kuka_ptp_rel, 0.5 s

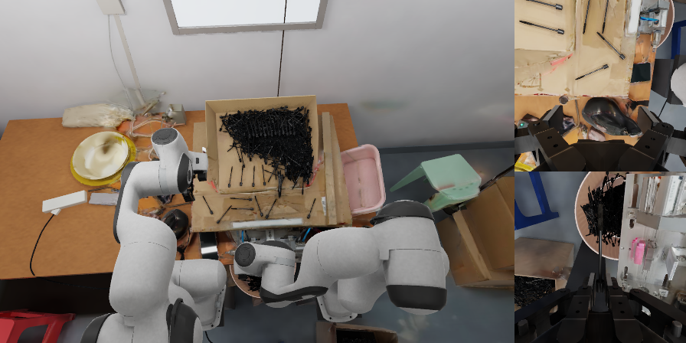R joints 69 -15 14 -167 2 138 -55, 47 -2 164, 0 -25 -97, 100 0 0, 10. L joints 1 -40 0 -154 -1 112 44, 322 269 368, -3 -2 -100, -100 -3 3, 85. Camera -112 50 1322, 45 -2 -89, -6 -100 0

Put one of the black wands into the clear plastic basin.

R: PTP_REL {A1 0.02, A2 -0.35, A3 -0.03, A4 -0.18, A5 0.20, A6 0.02, A7 -0.39}
R: GRIP(32.5)
